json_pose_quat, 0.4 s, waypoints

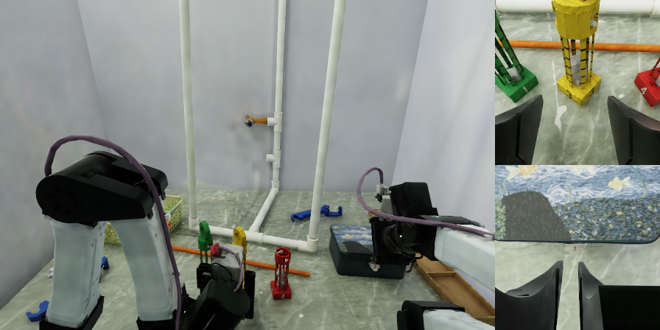R 221 -311 87, 77 -5 -63, -5 -100 1, 13. L 163 35 49, 98 -17 -9, -17 -99 -1, 64. Camera -321 -11 520, 94 3 -35, 3 -100 0
{"right": {"position": [0.221, -0.311, 0.087], "rotation": [0.015, 0.903, -0.023, 0.429], "gripper": 0.013}, "left": {"position": [0.163, 0.035, 0.049], "rotation": [0.053, 0.735, -0.067, 0.673], "gripper": 0.064}}

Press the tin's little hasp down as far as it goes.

{"right": {"position": [0.227, -0.312, 0.052], "rotation": [0.018, 0.908, -0.030, 0.418]}, "left": {"rotation": [0.052, 0.735, -0.067, 0.673]}}
